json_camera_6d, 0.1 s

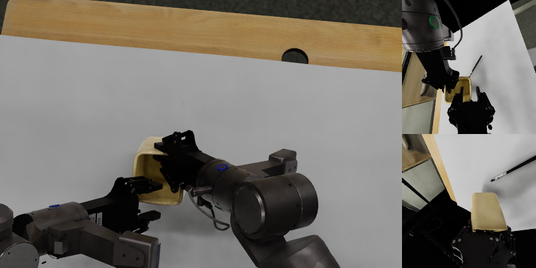R -60 26 967, -58 -24 78, -9 97 23, 8. L -73 101 967, 66 -13 74, -8 97 24, 38. Camera 1087, 0 -28 -96
{"right": {"position": [-0.060, 0.026, 0.967], "rotation": [0.813, -0.066, 0.578, -0.088, 0.968, 0.234], "gripper": 0.008}, "left": {"position": [-0.073, 0.101, 0.967], "rotation": [0.751, 0.219, -0.623, -0.084, 0.968, 0.238], "gripper": 0.038}}

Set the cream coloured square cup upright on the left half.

{"right": {"position": [-0.060, 0.026, 0.968], "rotation": [0.813, -0.067, 0.578, -0.088, 0.968, 0.236], "gripper": 0.000}, "left": {"position": [-0.066, 0.100, 0.974], "rotation": [0.752, 0.216, -0.623, -0.084, 0.968, 0.235], "gripper": 0.038}}
